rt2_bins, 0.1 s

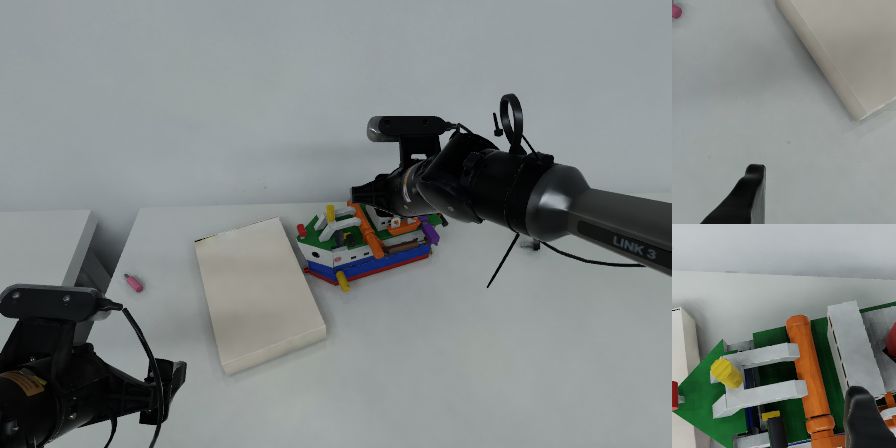R 466 -37 179, 66 16 -74, 12 -99 -10, 27. L 225 259 174, 60 -9 -79, -14 -99 1, 97. Camera 37 36 585, 68 1 -73, -1 -100 -3

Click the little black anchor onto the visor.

0 129 122 127 125 129 126 186 128 128 128 128 128 128 4
